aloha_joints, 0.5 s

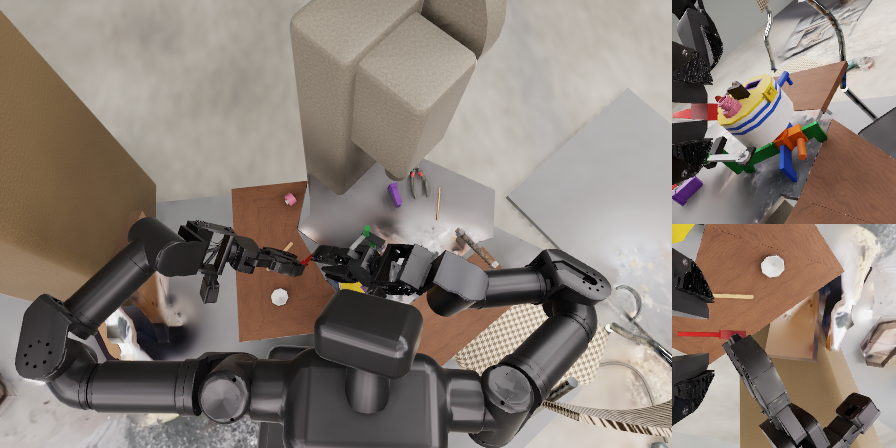R joints 114 -133 -104 -153 10 35 49, 273 97 270, 15 74 -65, 40 55 73, 31. L joints 68 87 68 -129 -72 -55 23, 277 157 237, 1 -83 -55, 59 45 -67, 14. Camera 20 58 1302, 32 1 -95, 6 -100 1
[1.195, 1.527, 1.190, -2.250, -1.254, -0.952, 0.410, 0.17, 1.987, -2.317, -1.820, -2.662, 0.181, 0.616, 0.856, 0.37]

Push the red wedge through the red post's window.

[1.193, 1.527, 1.194, -2.250, -1.255, -0.949, 0.410, 0.00, 1.988, -2.341, -1.800, -2.646, 0.203, 0.627, 0.854, 0.36]
